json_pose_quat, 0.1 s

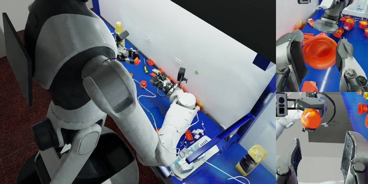R 350 -22 162, 4 100 0, 6 -1 -100, 50. L 315 98 191, 34 -94 2, -94 -34 6, 35. Camera -170 -635 941, 37 54 -75, 82 -57 0
{"right": {"position": [0.350, -0.022, 0.162], "rotation": [0.705, -0.708, -0.007, -0.035], "gripper": 0.050}, "left": {"position": [0.315, 0.098, 0.191], "rotation": [0.427, 0.585, -0.387, 0.571], "gripper": 0.035}}

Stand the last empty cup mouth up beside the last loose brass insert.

{"right": {"position": [0.351, -0.011, 0.152], "rotation": [0.679, -0.732, -0.034, -0.041]}, "left": {"position": [0.308, 0.128, 0.182], "rotation": [0.413, 0.611, -0.385, 0.555], "gripper": 0.022}}
